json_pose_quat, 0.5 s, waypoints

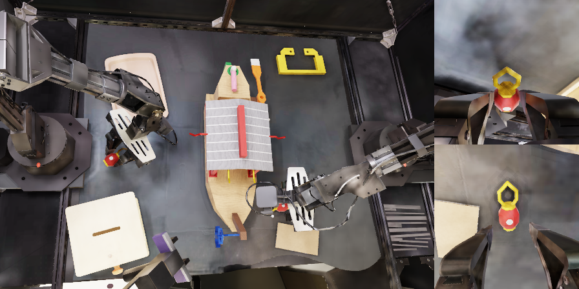R -149 -137 50, 0 0 -100, 100 1 0, 45. L -25 308 44, -30 43 -85, -83 -55 1, 27. Camera -255 197 861, 31 -18 -93, -4 -98 18
{"right": {"position": [-0.149, -0.137, 0.050], "rotation": [0.000, 0.703, 0.711, 0.001], "gripper": 0.045}, "left": {"position": [-0.025, 0.308, 0.044], "rotation": [0.125, -0.848, 0.456, 0.241], "gripper": 0.027}}

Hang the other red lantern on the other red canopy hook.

{"right": {"position": [-0.152, -0.141, 0.014], "rotation": [0.003, 0.694, 0.720, -0.002], "gripper": 0.046}, "left": {"position": [-0.011, 0.278, 0.074], "rotation": [0.020, -0.831, 0.542, 0.123], "gripper": 0.000}}
